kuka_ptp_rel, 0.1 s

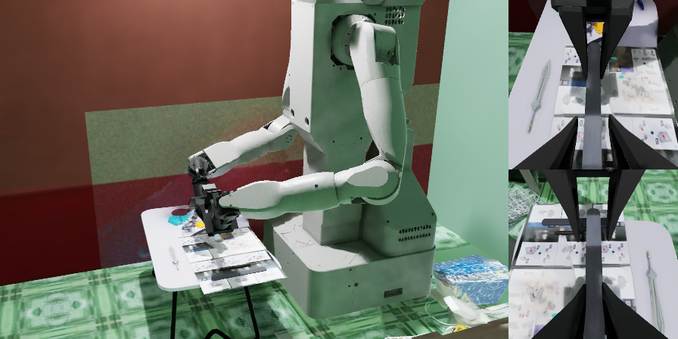R joints -7 -13 27 86 26 -14 68, 475 43 107, 0 71 -70, 100 1 1, 18. L joints 11 38 -36 -89 -2 10 61, 474 117 115, 0 -71 -71, -100 -1 1, 36. Camera 894 1714 926, -31 -89 -34, -94 33 0

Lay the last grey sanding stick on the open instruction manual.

R: GRIP(11.8)
L: PTP_REL {A1 -0.04, A2 -0.15, A3 -0.10, A4 0.19, A5 -0.06, A6 -0.11, A7 -0.12}
L: GRIP(36.6)
